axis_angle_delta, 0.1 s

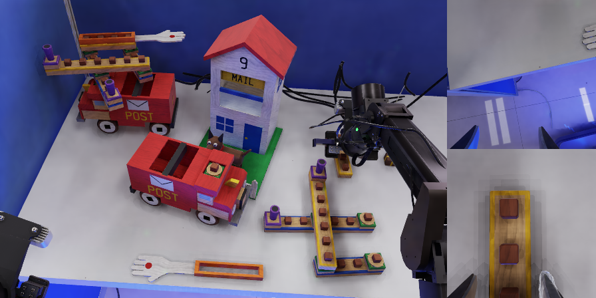R 619 -322 31, 50 -3 -87, -6 -100 -1, 45. L 254 262 151, 58 -1 -82, -26 -95 -17, 44. Camera 8 -6 701, 68 -4 -73, -2 -100 3

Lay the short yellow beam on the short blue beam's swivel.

right position: 0.8 0.0 -1.4; rotation: 0.01 0.94 0.34 0.2; gripper: 4.0
left position: 0.0 0.0 0.0; rotation: 0.03 -0.02 -1.00 0.1; gripper: 4.5
